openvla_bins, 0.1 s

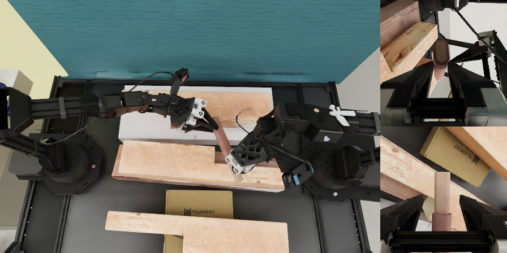R 139 105 660, -22 62 75, -80 32 -50, 48. L 62 1 694, 90 34 28, 38 -28 -88, 18. Camera 915, 0 -35 -94

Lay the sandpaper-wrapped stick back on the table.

125 130 133 127 129 129 215 128 128 128 128 128 128 0
